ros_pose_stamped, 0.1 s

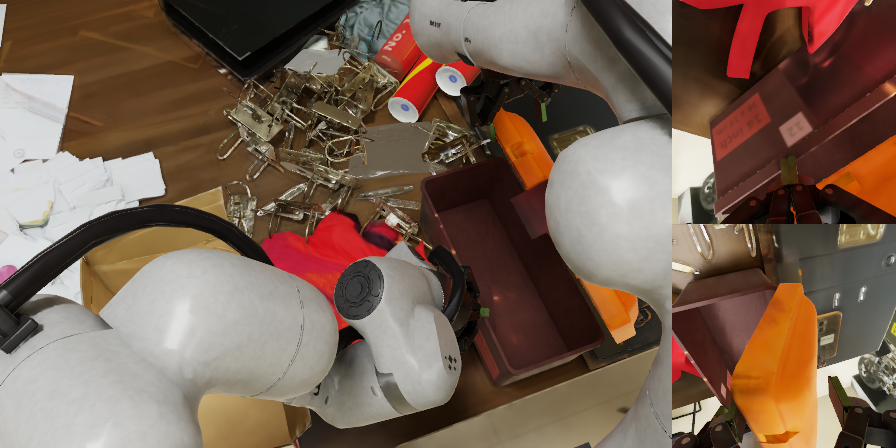R 522 -463 278, -34 -21 -92, 0 -98 22, 77. L 302 -328 142, 0 -61 -79, 87 -40 31, 0. Camera 73 -13 1049, 44 -15 -89, -33 -94 0
right_pose: {position: {x: 0.5218, y: -0.4631, z: 0.2775}, orientation: {x: 0.979, y: -0.021, z: -0.173, w: 0.109}}
right_gripper: {position: 0.0768}
left_pose: {position: {x: 0.3017, y: -0.3283, z: 0.1417}, orientation: {x: 0.820, y: 0.472, z: -0.162, w: 0.281}}
left_gripper: {position: 0.0002}

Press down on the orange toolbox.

right_pose: {position: {x: 0.5230, y: -0.4861, z: 0.2792}, orientation: {x: 0.984, y: -0.007, z: -0.174, w: 0.032}}
right_gripper: {position: 0.0774}
left_pose: {position: {x: 0.3021, y: -0.3301, z: 0.1377}, orientation: {x: 0.819, y: 0.472, z: -0.165, w: 0.280}}
